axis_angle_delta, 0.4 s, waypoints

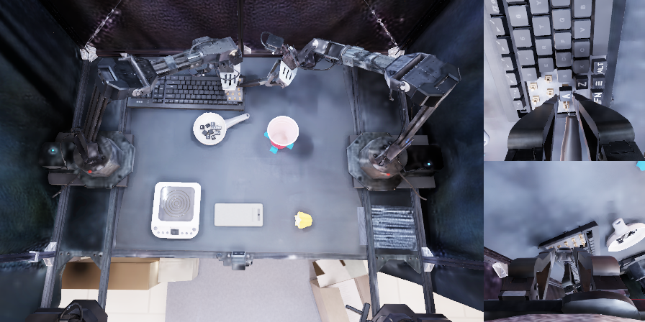R 269 -96 94, -3 62 -78, -91 30 28, 23. L 275 32 43, -1 3 -100, 100 -2 -1, 14. Camera -254 -15 1004, 25 1 -97, 1 -100 -1

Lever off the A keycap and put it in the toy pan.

right gripper: 0.0
left position: 0.1 -0.1 2.4; rotation: -0.85 -0.53 0.00 2.0; gripper: 0.0
